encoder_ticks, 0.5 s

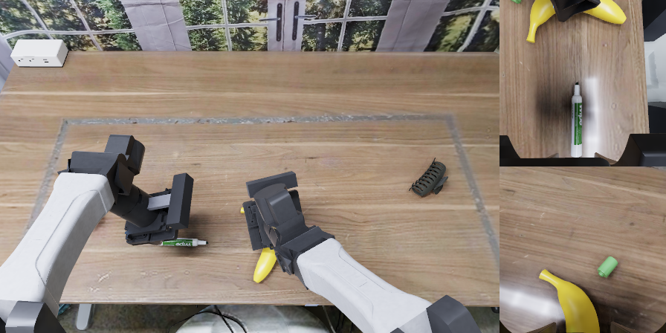R joints 27 114 69 -5 9 10, 422 -60 17, 63 14 -76, 22 -97 1, 63. L joints -6 122 103 -70 24 87, 407 178 72, -3 -40 -91, -100 6 1, 42. Camera 151 -4 765, 50 -1 -87, -4 -100 -1
2350,3346,2830,1986,2154,2164,63,1979,3439,3215,1254,2319,3040,42

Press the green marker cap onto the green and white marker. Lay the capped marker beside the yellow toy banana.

2358,3372,3070,1709,2237,2348,53,1979,3439,3215,1254,2319,3041,42
